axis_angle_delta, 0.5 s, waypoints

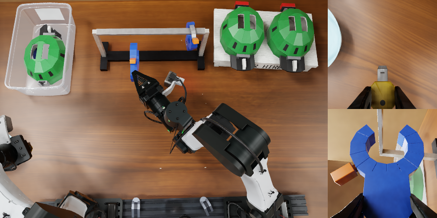R 379 105 137, 78 62 7, 9 -1 -100, 42. L 168 414 127, 33 0 -94, 40 -91 14, 25. Camera 30 32 894, 31 -1 -95, -2 -100 0

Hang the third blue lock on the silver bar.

right position: 1.2 0.1 0.8; rotation: 0.47 -0.74 -0.49 2.1; gripper: 0.0
left position: -0.2 12.5 -4.1; rotation: 0.38 0.39 0.84 33.1; gripper: 0.0
